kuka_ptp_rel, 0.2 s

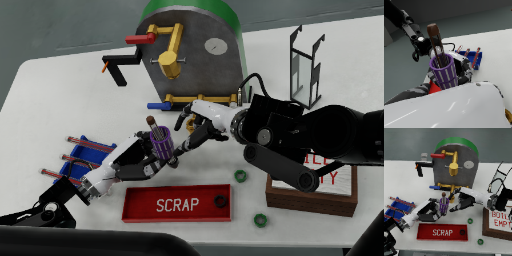R joints 80 -37 -14 107 -37 -19 -10, 352 -8 147, -22 92 -32, 97 17 -19, 52, tips -42 116 190, -42 184 204, -49 122 151, -69 128 142, -89 134 133. L joints -12 22 -36 -89 58 6 -19, 343 16 114, 6 -97 23, 100 6 -1, 14, tips 37 103 197, 40 153 209, 44 111 154, 66 116 149, 87 119 142. Camera 6 -209 714, 53 25 -81, 13 -97 -22

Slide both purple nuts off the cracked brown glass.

R: PTP_REL {A1 0.14, A2 -0.19, A3 -0.07, A4 0.05, A5 -0.11, A6 0.18, A7 -0.10}
R: GRIP(58.4)
L: GRIP(0.0)
